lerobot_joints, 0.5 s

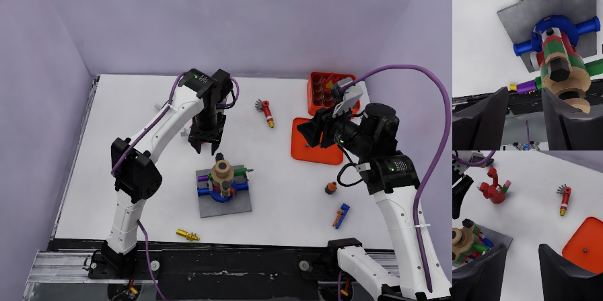R joints 7 55 66 -32 -25 0, 284 -194 340, 79 53 -31, 51 -85 -14, 34. L joints -36 124 129 -92 0 -25, 303 68 185, 5 -3 -100, -19 -98 2, 36. Camera -166 15 965, 51 0 -86, 0 -100 0
{"right_j1.pos": 6.8, "right_j2.pos": 54.9, "right_j3.pos": 66.1, "right_j4.pos": -31.7, "right_j5.pos": -25.3, "right_j6.pos": 0.4, "right_grip.pos": 39, "left_j1.pos": -35.7, "left_j2.pos": 123.5, "left_j3.pos": 128.8, "left_j4.pos": -91.9, "left_j5.pos": 0.4, "left_j6.pos": -24.6, "left_grip.pos": 41}

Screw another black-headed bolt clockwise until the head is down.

{"right_j1.pos": 6.8, "right_j2.pos": 54.9, "right_j3.pos": 66.1, "right_j4.pos": -31.7, "right_j5.pos": -25.3, "right_j6.pos": 0.4, "right_grip.pos": 39, "left_j1.pos": -34.3, "left_j2.pos": 121.1, "left_j3.pos": 128.6, "left_j4.pos": -91.9, "left_j5.pos": 1.1, "left_j6.pos": -45.5, "left_grip.pos": 41}
